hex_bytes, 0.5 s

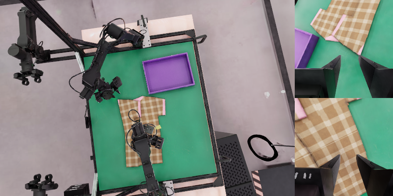R 1 1151 -88, 23 96 14, 93 -18 -31, 32. L -200 1123 160, 50 81 -29, -78 29 -56, 36. Camera 1214, -1 99 12, 100 1 0

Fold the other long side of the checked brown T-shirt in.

9288578528428426659687EE7FF7D98EF78B4F989D
